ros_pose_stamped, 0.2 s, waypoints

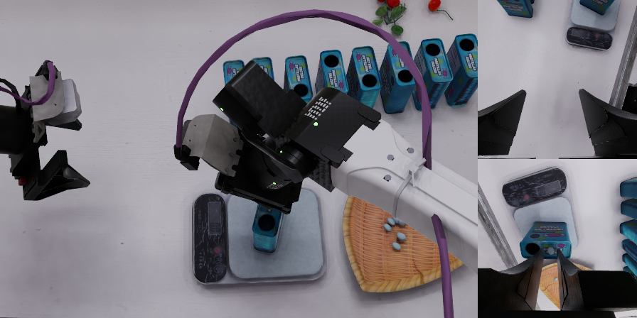R 244 16 151, 7 38 -92, 98 -21 -1, 20. L 286 266 196, 21 -74 -64, -96 -27 0, 86. Camera 1 13 855, 39 5 -92, 4 -100 -4
right_pose: {position: {x: 0.2445, y: 0.0159, z: 0.1514}, orientation: {x: -0.762, y: -0.617, z: -0.150, w: 0.131}}
right_gripper: {position: 0.0204}
left_pose: {position: {x: 0.2864, y: 0.2657, z: 0.1956}, orientation: {x: 0.723, y: -0.547, z: 0.337, w: 0.255}}
left_gripper: {position: 0.0855}

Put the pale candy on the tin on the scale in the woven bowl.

right_pose: {position: {x: 0.2448, y: 0.0149, z: 0.1456}, orientation: {x: -0.760, y: -0.616, z: -0.158, w: 0.135}}
left_gripper: {position: 0.0859}
